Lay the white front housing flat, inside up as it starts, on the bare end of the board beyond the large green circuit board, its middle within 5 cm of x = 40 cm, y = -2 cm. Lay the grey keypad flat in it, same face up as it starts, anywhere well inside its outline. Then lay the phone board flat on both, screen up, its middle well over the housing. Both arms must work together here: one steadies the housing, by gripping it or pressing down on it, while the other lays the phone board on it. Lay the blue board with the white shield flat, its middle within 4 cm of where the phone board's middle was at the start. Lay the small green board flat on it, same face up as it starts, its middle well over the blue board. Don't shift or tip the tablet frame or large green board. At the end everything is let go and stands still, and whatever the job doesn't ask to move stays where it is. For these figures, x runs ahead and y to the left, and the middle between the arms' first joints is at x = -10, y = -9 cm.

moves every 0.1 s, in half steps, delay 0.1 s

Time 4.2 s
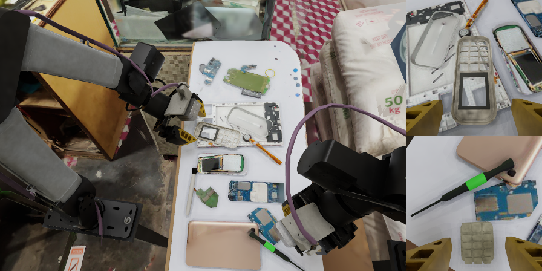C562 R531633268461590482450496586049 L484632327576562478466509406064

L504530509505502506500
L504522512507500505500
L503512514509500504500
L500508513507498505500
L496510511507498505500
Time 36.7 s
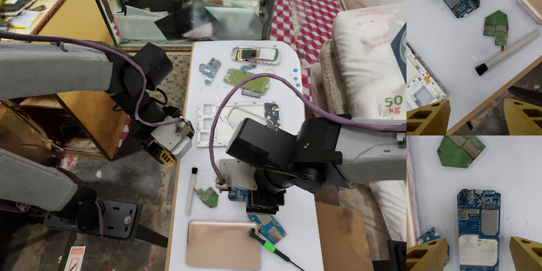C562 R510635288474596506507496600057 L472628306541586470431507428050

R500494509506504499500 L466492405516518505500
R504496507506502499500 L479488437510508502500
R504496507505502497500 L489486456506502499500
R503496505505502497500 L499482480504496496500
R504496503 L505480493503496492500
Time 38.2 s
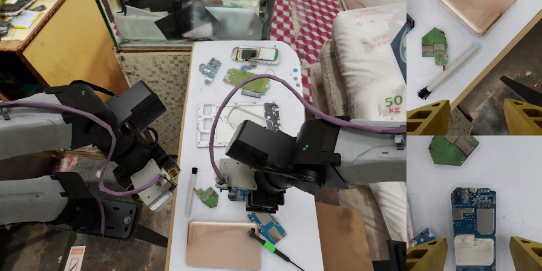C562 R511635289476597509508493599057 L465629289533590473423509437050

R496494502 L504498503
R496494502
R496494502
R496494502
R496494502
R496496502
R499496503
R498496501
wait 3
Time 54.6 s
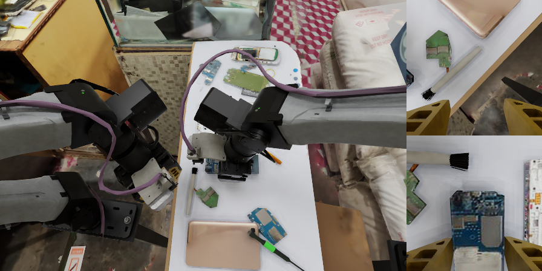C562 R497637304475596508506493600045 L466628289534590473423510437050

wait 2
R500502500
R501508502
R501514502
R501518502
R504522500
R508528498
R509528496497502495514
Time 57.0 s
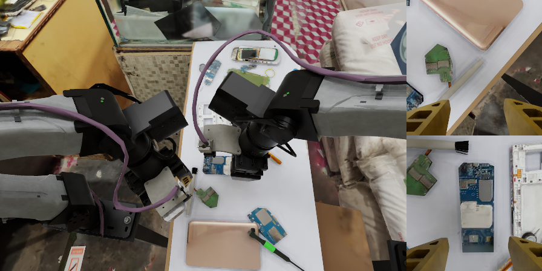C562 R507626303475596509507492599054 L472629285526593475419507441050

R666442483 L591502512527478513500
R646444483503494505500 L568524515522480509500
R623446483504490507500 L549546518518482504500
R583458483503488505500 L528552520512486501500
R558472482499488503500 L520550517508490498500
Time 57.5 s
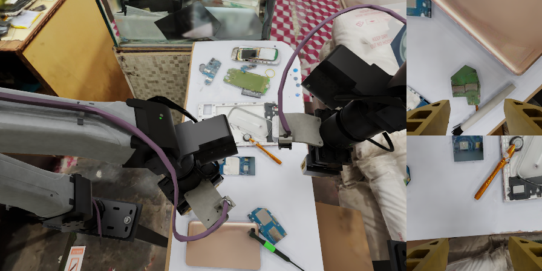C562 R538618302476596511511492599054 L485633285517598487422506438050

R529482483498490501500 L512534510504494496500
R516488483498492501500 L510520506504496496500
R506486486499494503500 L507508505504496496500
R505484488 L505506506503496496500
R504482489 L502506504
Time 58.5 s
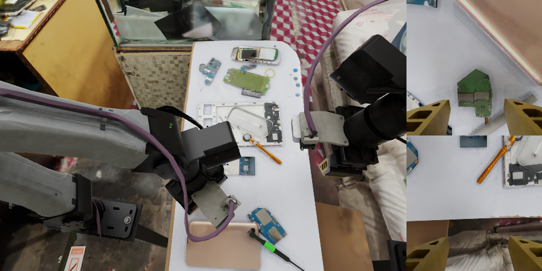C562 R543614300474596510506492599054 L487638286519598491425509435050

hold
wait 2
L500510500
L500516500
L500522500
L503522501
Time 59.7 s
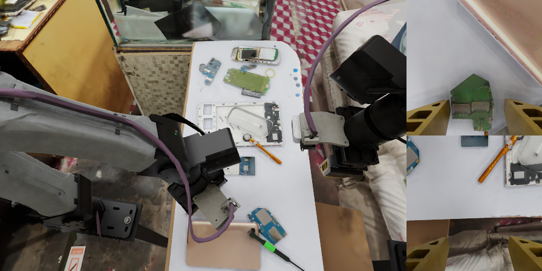C562 R543614300474596509506492599054 L487643286518598491425508435050

L496516500
L493518499499500507500
L491522500499500507500
L491522500499500507500
L491520500499500507500
L492520497499502507483
L492520497499502507483
L488520499499502507490
L488520499499500507495
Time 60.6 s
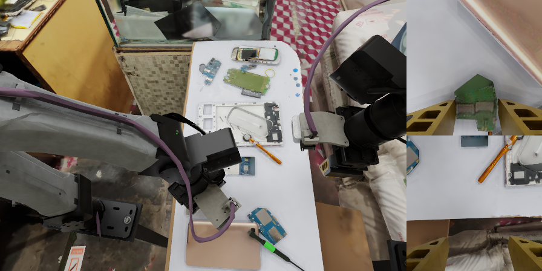C562 R543614300474596509506492600054 L487643286518598490425508435038

L488520499499500507495
L490520498499502507495
L498504501500502500505
L508488503503502492500
L505476502504502494500
L504466500504502494500
L505448502502500495500
L506434504
L519434515
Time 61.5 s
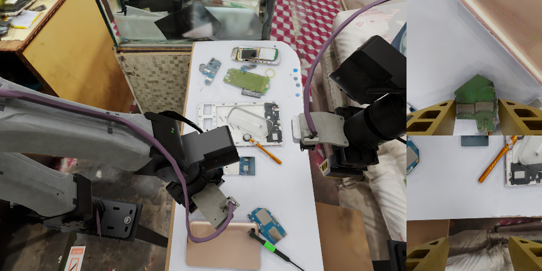C562 R543614300474596509506492600054 L487640287519598491425509435038

L525438523
L537456542500498500500
L544468556
L550482564497498504500
L550486564
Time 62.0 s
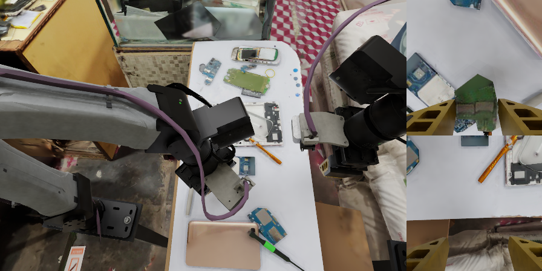C562 R543614300474596509506492600054 L494632294520598493428510432038

L541504546498502501500
L531520531
L517528512497506499500
L515526508498506496500
L516512505499504494500
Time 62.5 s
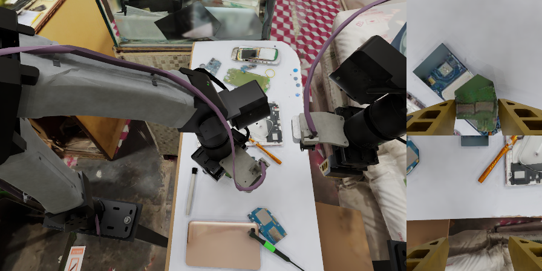C562 R543614300474596509506492600054 L499636302517598493428507430038

L511504504499504494500
L505500502497504495500
hold
hold
hold
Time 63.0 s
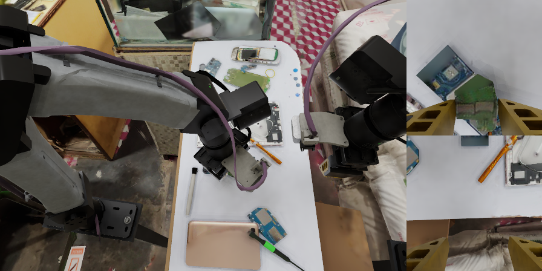C562 R543614300474596509506492600054 L501637303519598494428509431038

L503498496
L503500496
hold
hold
hold
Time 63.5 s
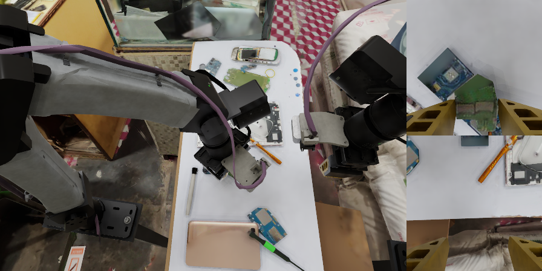C562 R543614300474596509506492600054 L501637302520598492427509432038

hold
L500506500
L500510500
L501516502
L498518501
L498516501
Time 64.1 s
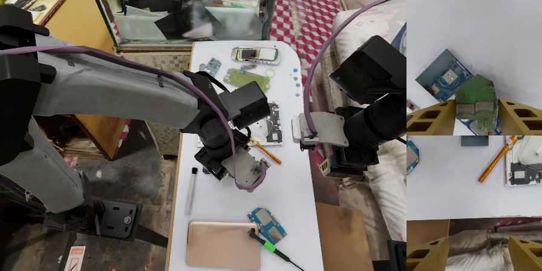C562 R543614300474596509506492600054 L501638302520598492427509432038

L498510501499500503500
L501506502501500502514
L503502501501500502510
L503498501500500500506
L504498503
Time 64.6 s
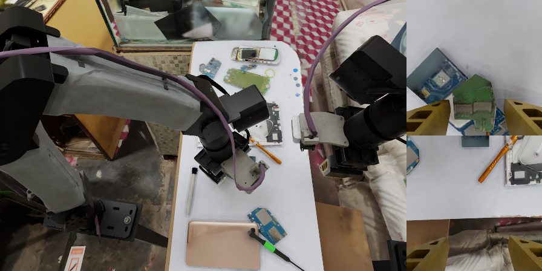C562 R543614300474596509506492600054 L501640302519598491427508432049

hold
L504498503
hold
L501480502
L499464498
L486436498499500498500
L472412498497500495500
L440410506490500485500
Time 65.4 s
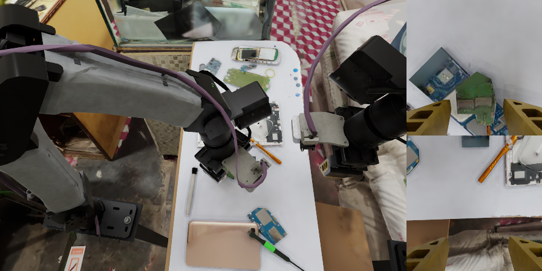C562 R543614300474596509506492600054 L500637302518598490427507432049

L412420508485502479500
L383444508477504476500
L369460497472510476500
L385466489472514476500
L404468483475518477500
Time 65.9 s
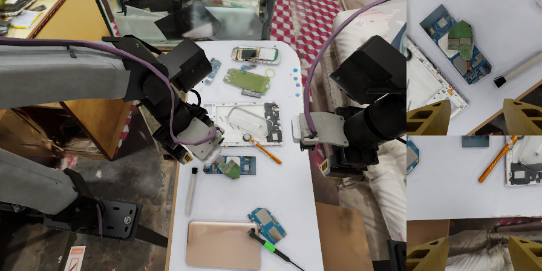C562 R543614300474596509506492600054 L481624309532593483433510427049

L436474474480518479500
L453480470483518484500
L474486466487516488500
L486490469492512493500
L495492473495508494500
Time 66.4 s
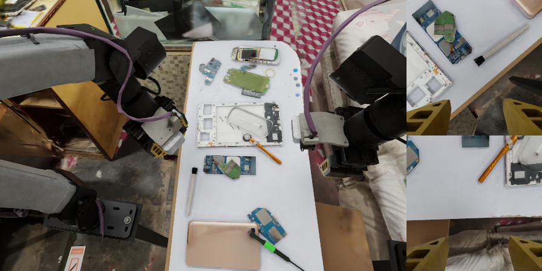C562 R543614300474596509506492600054 L470620310539588474430510429049

L495492478496504496500
L496492479496502496500
L496494479
L496494484
L496498488
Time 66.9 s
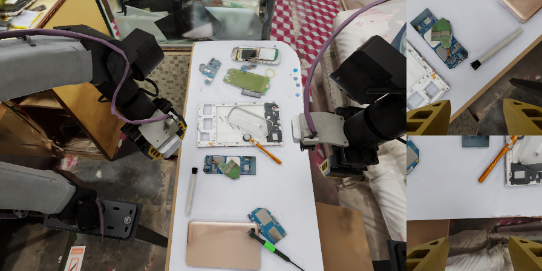C562 R543614300474596509506492600054 L470619308540587472428511431049

L499500494
hold
hold
hold
hold
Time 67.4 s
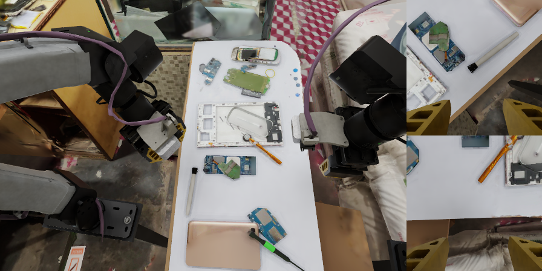C562 R544614300474596509506492600054 L470619307541587471428510431049

hold
hold
hold
hold
hold
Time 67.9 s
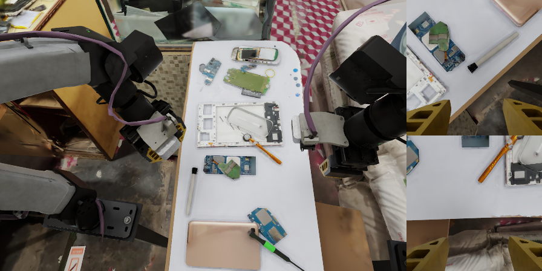C562 R544614300474596509506492600054 L470619307541587471428510431049

hold
hold
hold
hold
hold
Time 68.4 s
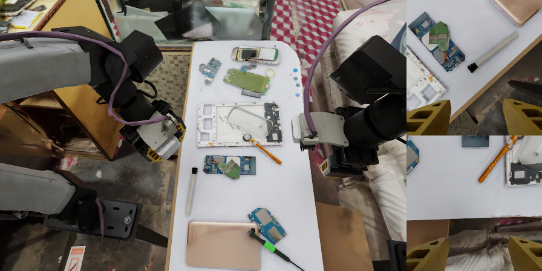C562 R544614300474596509506492600054 L470619307541587471428510431049

done
